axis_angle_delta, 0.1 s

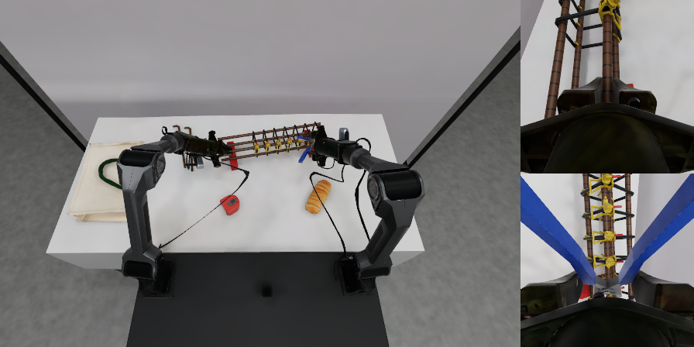R 450 -201 183, 65 33 -69, 70 9 71, 54. L 468 116 110, 32 -66 -68, -95 -19 -26, 12. Camera -161 3 1003, 51 -1 -86, -1 -100 1

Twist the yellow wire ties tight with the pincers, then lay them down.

right position: 0.1 0.1 0.1; rotation: 0.04 -0.98 0.19 0.5; gripper: 5.8
left rotation: 0.75 0.66 0.07 0.1; gripper: 0.0
